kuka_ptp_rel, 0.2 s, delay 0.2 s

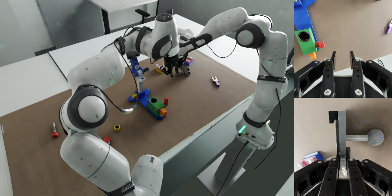R joints 9 21 0 -105 -23 117 -146, 608 -390 66, -7 -38 -92, 19 90 -39, 11. L joints 32 45 -107 -109 43 111 -70, 373 -65 274, 3 -31 -95, -17 -94 30, 33. Camera -175 522 868, 57 -42 -70, -59 -81 0

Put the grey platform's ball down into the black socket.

R: PTP_REL {A1 -0.06, A2 -0.05, A3 0.02, A4 0.05, A5 0.07, A6 -0.05, A7 -0.11}
R: GRIP(0.1)
L: GRIP(33.6)
